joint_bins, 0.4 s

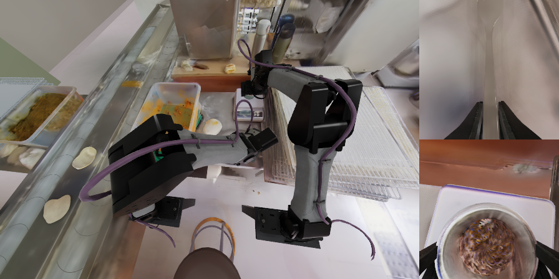R joints 11 140 117 -32 2 2, 600 -138 38, 57 7 -82, 14 -99 1, 77. L joints -58 118 73 -21 -15 -30, 277 -111 -12, 43 -18 -89, -42 -91 -1, 13. Camera 59 0 516, 43 11 -90, 10 -99 -7

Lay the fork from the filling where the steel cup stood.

128 128 128 127 128 128 210 128 129 127 130 128 128 26
